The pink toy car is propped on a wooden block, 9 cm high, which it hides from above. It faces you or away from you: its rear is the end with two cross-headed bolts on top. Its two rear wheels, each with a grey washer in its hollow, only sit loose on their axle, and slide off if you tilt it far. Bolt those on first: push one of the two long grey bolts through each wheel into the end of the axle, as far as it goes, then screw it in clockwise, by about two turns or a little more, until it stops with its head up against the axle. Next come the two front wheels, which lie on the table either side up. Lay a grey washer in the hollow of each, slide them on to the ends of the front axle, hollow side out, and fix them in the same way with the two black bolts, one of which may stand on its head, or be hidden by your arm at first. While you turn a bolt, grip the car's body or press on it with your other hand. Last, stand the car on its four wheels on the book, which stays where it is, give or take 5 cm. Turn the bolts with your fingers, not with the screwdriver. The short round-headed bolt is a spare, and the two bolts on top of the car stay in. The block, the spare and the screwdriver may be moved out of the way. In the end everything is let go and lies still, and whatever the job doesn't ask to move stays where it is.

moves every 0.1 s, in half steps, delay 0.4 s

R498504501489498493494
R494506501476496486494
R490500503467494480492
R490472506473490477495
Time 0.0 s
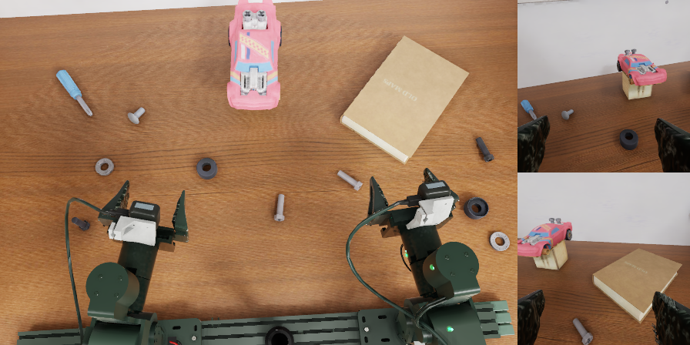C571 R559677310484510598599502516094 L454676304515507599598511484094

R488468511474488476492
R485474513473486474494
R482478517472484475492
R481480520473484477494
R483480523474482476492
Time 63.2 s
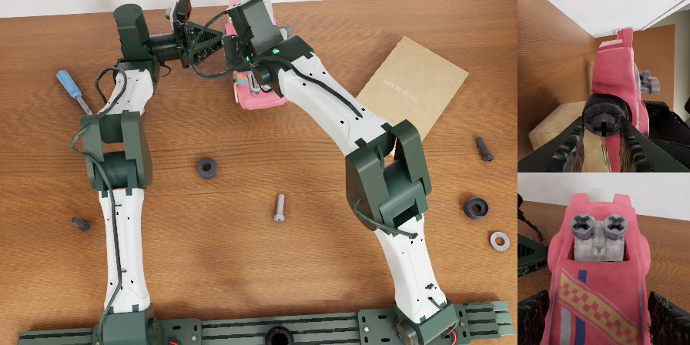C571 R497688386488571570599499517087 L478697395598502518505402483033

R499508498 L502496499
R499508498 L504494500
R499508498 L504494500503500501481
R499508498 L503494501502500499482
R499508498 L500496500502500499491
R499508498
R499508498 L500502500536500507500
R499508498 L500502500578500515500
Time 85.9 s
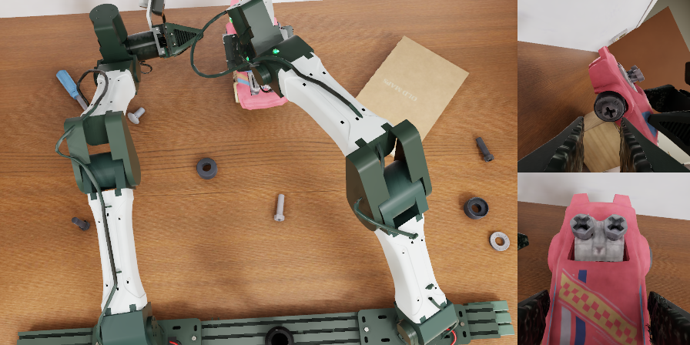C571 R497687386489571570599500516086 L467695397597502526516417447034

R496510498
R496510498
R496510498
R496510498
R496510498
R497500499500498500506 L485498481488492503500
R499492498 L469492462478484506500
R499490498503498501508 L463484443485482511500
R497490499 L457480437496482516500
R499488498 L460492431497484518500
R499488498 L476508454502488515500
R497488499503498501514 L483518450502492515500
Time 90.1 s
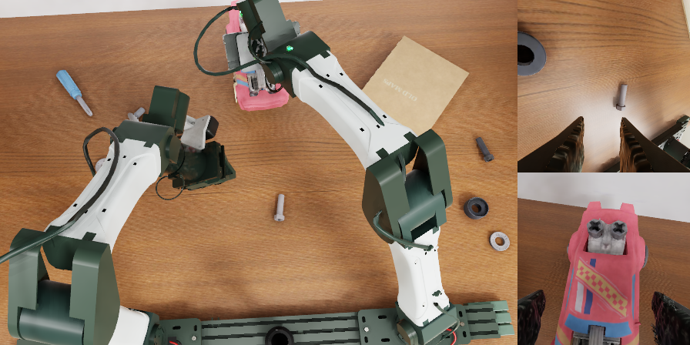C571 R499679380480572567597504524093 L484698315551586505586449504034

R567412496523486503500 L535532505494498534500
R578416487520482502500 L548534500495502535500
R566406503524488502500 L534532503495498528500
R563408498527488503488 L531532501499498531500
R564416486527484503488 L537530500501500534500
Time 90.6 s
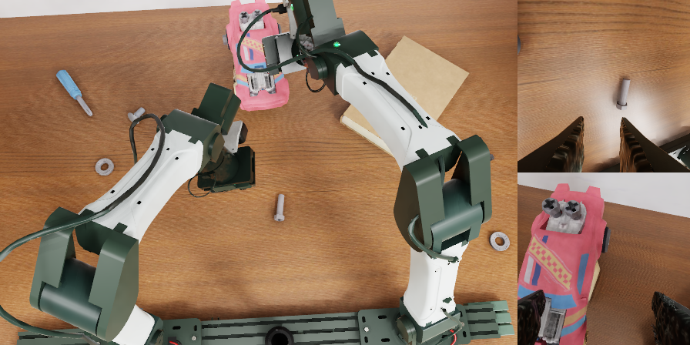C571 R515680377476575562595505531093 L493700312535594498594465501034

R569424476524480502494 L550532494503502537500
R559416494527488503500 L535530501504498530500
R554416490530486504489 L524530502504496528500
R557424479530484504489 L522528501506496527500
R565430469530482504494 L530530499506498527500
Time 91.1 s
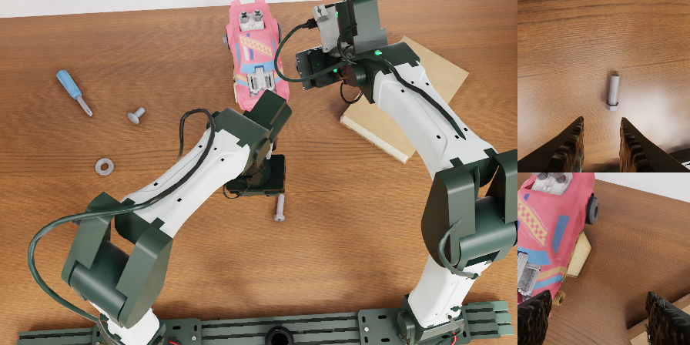C571 R528682370469577555591508540082 L503702309519598495598481494034

R553422488531488501500 L523528500505498520500
R546424483532486503489 L508526507505494516500
R547432473533484504489 L497524511503492512500
R558438460533482504494 L497522511502494511500
R546432480533486502500 L501522509501494509500
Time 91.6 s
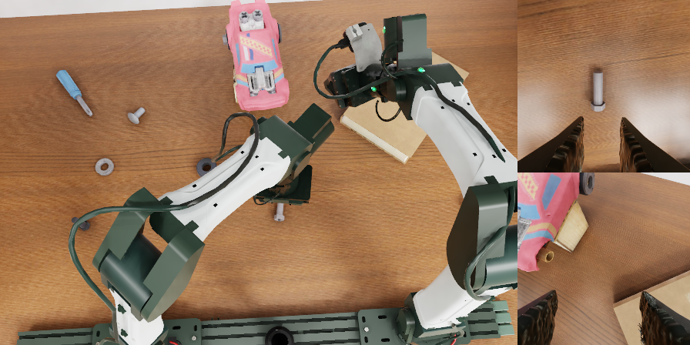C571 R541684361460576551587513548072 L511704306506600498599494488034

R538434478538484501488 L501522509499494510500
R538440466539484503489 L500520504500496507500
R546446452537484504494 L499512503
R536440475537488500500
R528442472539486500489
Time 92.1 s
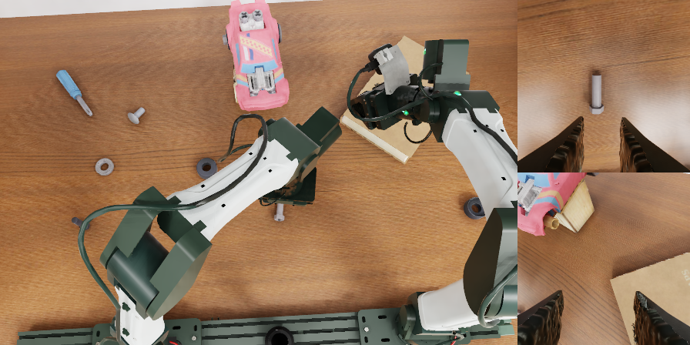C571 R547685351451572549581517556059 L511705307503600500599497490034

R528448461540486502489
R536454447543486503494
R527448471541488499500
R519450473546488499495
R518454471546490499495
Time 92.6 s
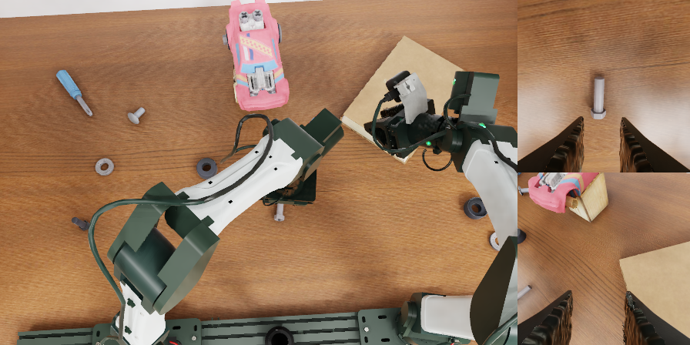C571 R553686339442565549575519563044 L510706308500600499600500492034

R519458466544492500500
R517456474543492498500
R517456486539494496500
R516458491537494492500
R514460496534496492500
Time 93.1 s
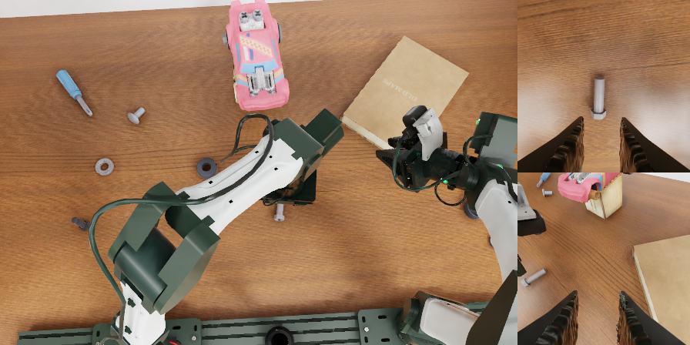C571 R556687326434554552570518569037 L510707308500600499600500492034

R515462498532498491500
R516464500529500490500
R517464502529500490500
R517466502529502490500
R515468503529502490500
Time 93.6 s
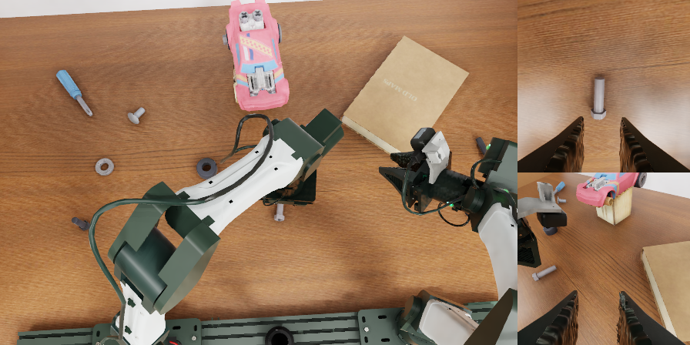C571 R556687319429544555566515574037 L510707308500600499600500492034

R516466507525502488500
R518464515524502486500
R519466517523502487500
R518466520520504486500
R518468520520504486500
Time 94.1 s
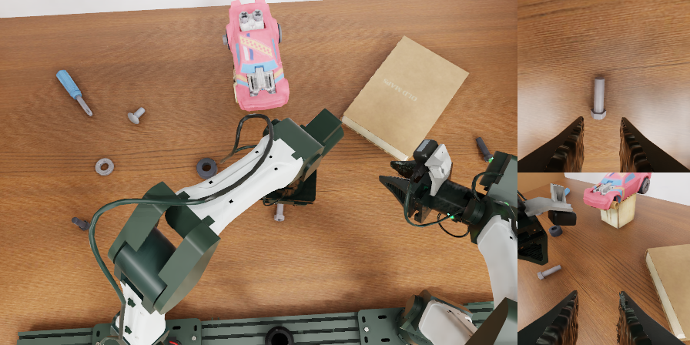C571 R556687315427539556565513575037 L510707308500600499600500492034

R518468520520504486500
R517472518516504488500
R513480515511504491500
R512484514507502492500
R509488511504502495500
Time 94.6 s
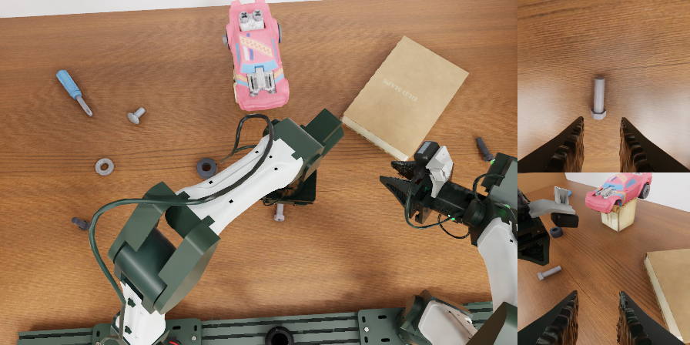C571 R556685315428538558565508576037 L510707308500600499600500492034

R506494506
hold
hold
hold
hold
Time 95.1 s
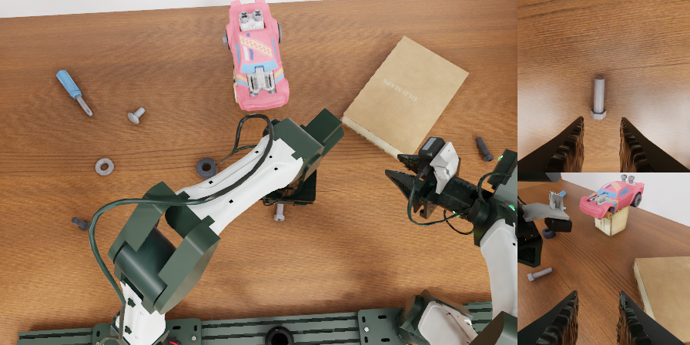C571 R558683317430537561566502575037 L510707308500600499600500492034

L497518499
L494538501500504500500
L489558497
L477574488494506506500
L476566486492504507500
L479552487494502506500
L482542489
L485540490
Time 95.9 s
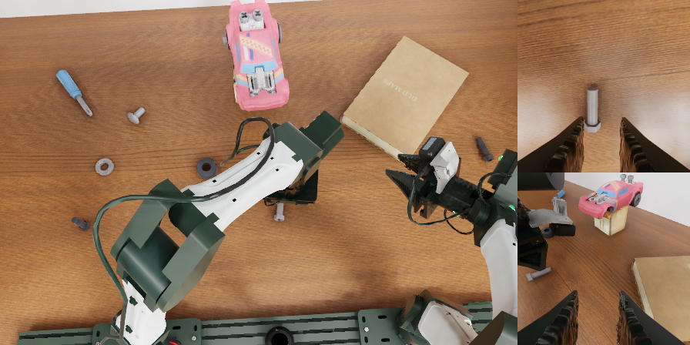C571 R558683317430538561566502575037 L512711309502600502599498490034

L482532489496500505500
L482522489496500505500
L483514491
L485512490
L483512491
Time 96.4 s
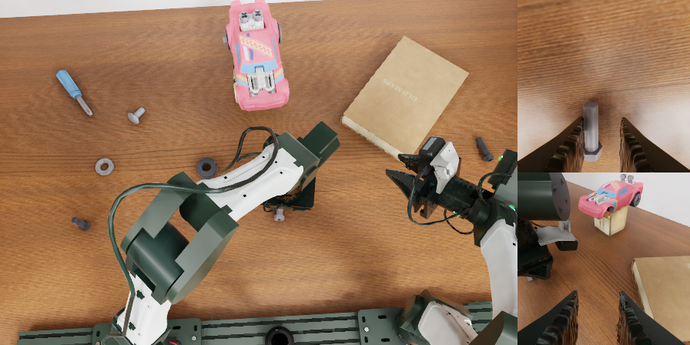C571 R558683317430538561566502575037 L511719309502600501599499489034

L483512491
L487508494
L493504495
L493504495
L493504495
L493504495499500503474
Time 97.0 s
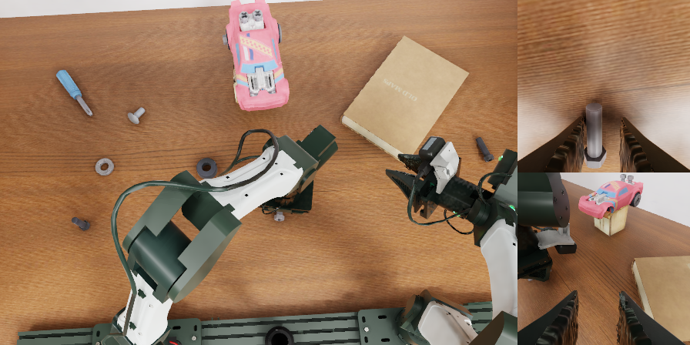C571 R558683317430538561566502575037 L510721308500600500599499488034

L493504495498500504474
L495504499498500501488
L496502500
L497502499
L497502499
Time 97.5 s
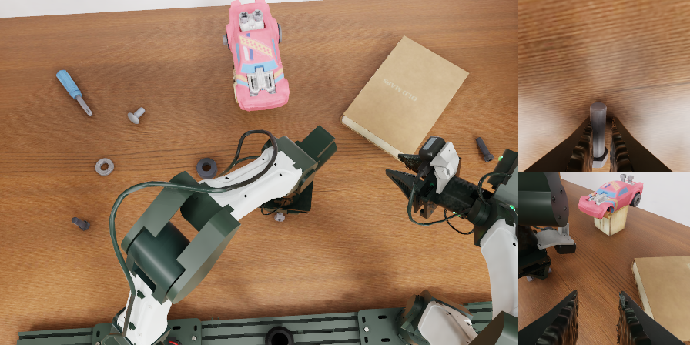C571 R558683317430538561566502575037 L510721308501600500599499488015

L502482503503500498500
L506462510508498493500
L514438524513490486500
L526414541516482479500
L530410545517480477500
R479508508498502489500 L538400554516472472500
R456516516498502480500 L543390563517464469500
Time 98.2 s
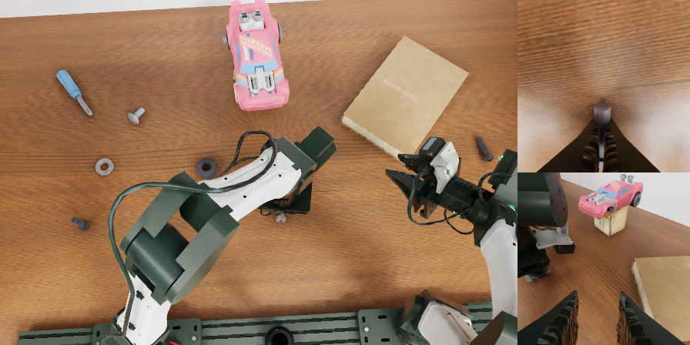C571 R558683317430538561566502575037 L510721307501600500599499488011

R458524508491504484500 L539400556516468472500
R452526505488516491500 L537402552515470470500
R444518511495524491500 L534404547512470472500
R432508514496530493500 L533400550512468472500
R434492510498538508500 L536382558513462467500
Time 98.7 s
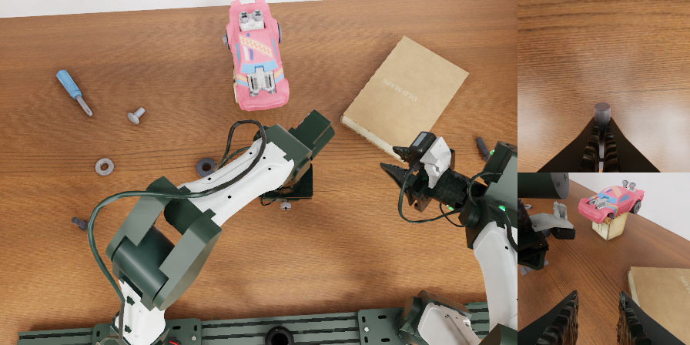C571 R553681320431539561564492577037 L512710314510599507599490502011

R438476508503544521500 L533370562514458464500
R451462498504544535500 L530360564514454460500
R461462492502542543500 L528356560513454458500
R478468490496538546500 L522354554511454459500
R488472486496532546500 L520350551510456457500
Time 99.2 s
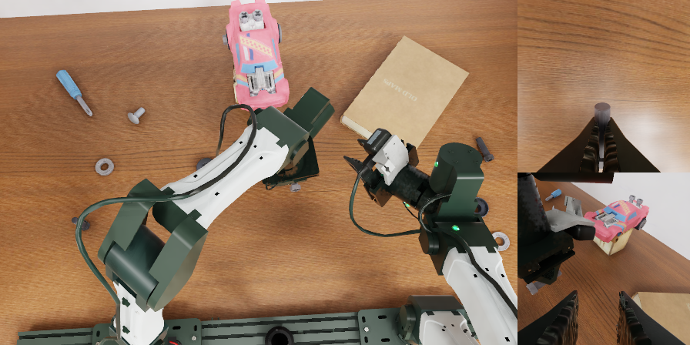C571 R535675322436531570567480571037 L515700321519598511596479520011

R504490495493528532500 L516370539510464464500
R514508501489522518500 L513392527509474472500
R517520506489516509500 L512412516508482477500
R514520504491512505500 L511420515509486479500
R510522501494508501500 L509418516510486481500
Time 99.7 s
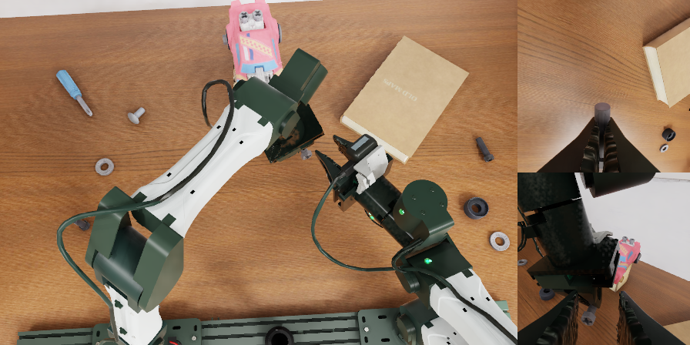C571 R525663319439510578578493562037 L517685330531593520584463540011

R509522499494508501500 L508414518511488480500
R506516499496506500500 L509414516512488481500
R503506498 L508422514512492484500
L509426511512494484500
L508430509511494487500
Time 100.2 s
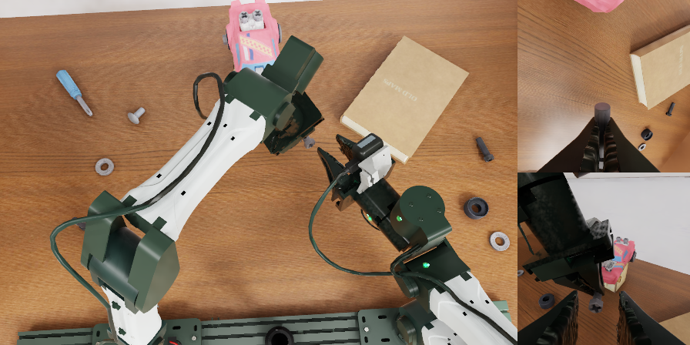C571 R527664319444510582582499557037 L517680332534591523577459548011

L508432509511494487500
L508432509511496487500
L509432511513496486500
L505442509512496489500
L503464505508498493500
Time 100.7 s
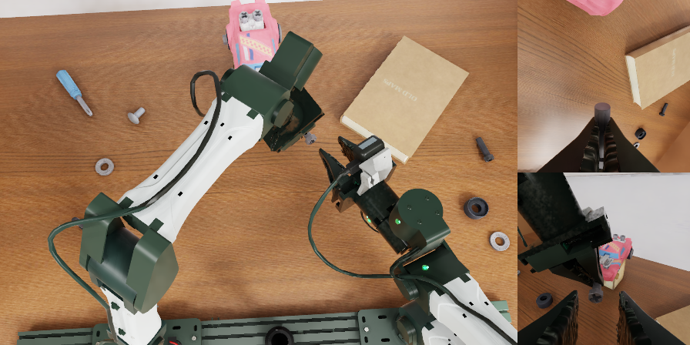C571 R527665319446510583584500555037 L518678332536590524575457550011

L502486503
hold
L501506502
L501506502
L501506502
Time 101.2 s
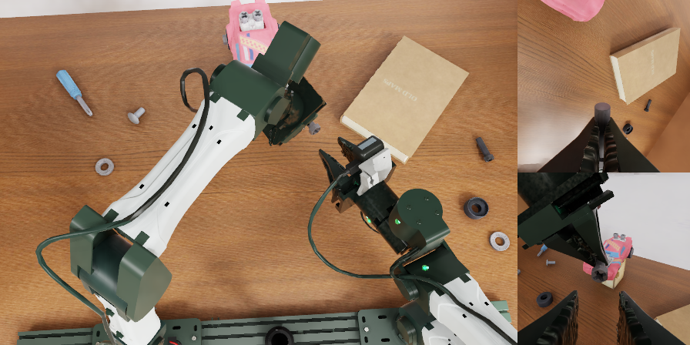C571 R527665319446511583584500555037 L518669333540587530571450549011

L501506502
L501506502
L501504502
L501506502
L501506502
L501506502
R489504518 L500504500
R478508534498502501500 L501504502
R475510540 L500504500
R477498541 L500504500
R483474542505506504500 L500504500
R481464543506504506500 L500504500
R487466533506504506500
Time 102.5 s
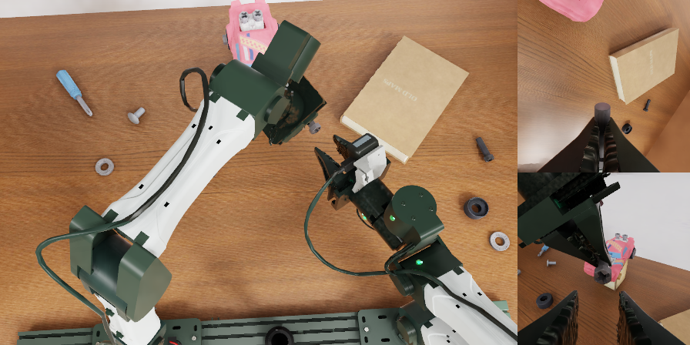C571 R525668321445512582583500556037 L518669334540587530571450549010

R492466523506504506500
R497464518508504507500
R498464517508504507500
R497466515507504505500
R497468515506504506500
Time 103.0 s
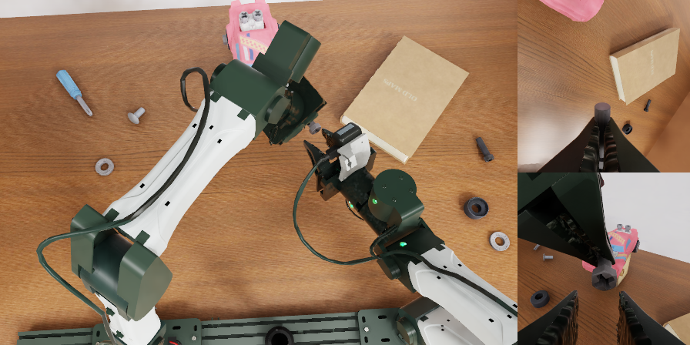C571 R522671326445516582583501555037 L518669334540587529571450549010

R498472513505502504500
R500486507
R500494504
hold
R501498502501502502473
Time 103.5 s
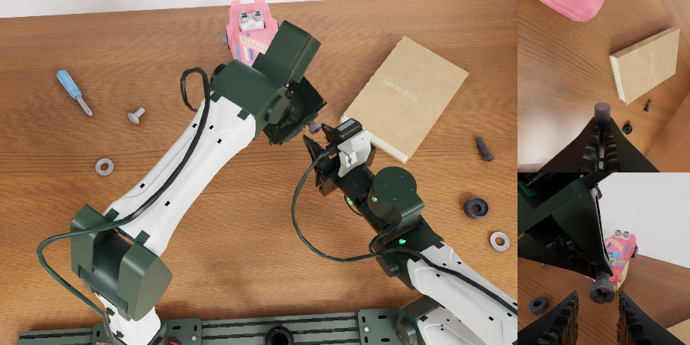C571 R521668327446513583584501555037 L518669334540587529571450549010

R503496501501502502473
R503498501500500500487
R499498498500498500492
R498498497500498500492
R499498498500498500492
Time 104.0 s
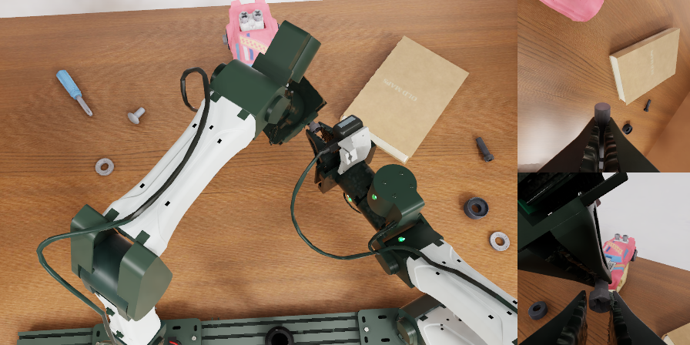C571 R521667328446512584584501554021 L518669334540587529571450549010

L500502500498500501523
L500500500498500501523
L500500500500500500513
hold
hold
hold
